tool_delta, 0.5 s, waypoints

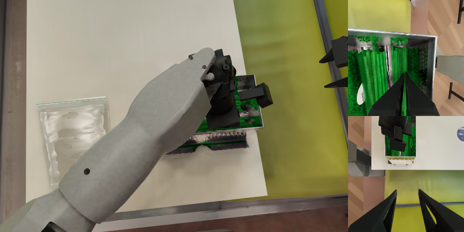R 337 590 260, -45 89 4, -10 -9 99, 49. L 156 731 190, 31 92 -24, 7 -28 -96, 4. Camera 844, 5 96 27, 100 -5 0

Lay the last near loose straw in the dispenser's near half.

R500500500500500500502 L492489511498498497496
